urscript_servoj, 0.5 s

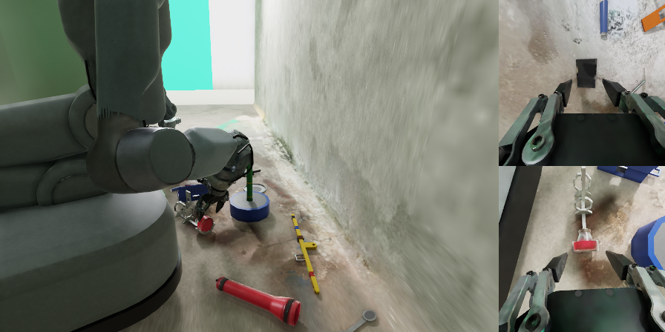R joints -72 66 -6 100 -45 -14 -67, 185 -15 78, -10 42 -90, 97 25 0, 73. L joints 26 -16 67 -69 -133 21 -15, 253 594 53, 7 6 -100, 65 -76 0, 58. Camera -104 -749 558, 49 79 -36, 85 -52 0
servoj([-1.2580, 1.1493, -0.1095, 1.7401, -0.7923, -0.2509, -1.1767]) # right
rq_move(70) # right
servoj([0.4493, -0.2755, 1.1653, -1.1993, -2.3180, 0.3665, -0.2626]) # left
rq_move(110) # left

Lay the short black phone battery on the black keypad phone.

rq_move(68) # right
servoj([0.4608, -0.2989, 1.1649, -1.1690, -2.3195, 0.3632, -0.2484]) # left
rq_move(111) # left
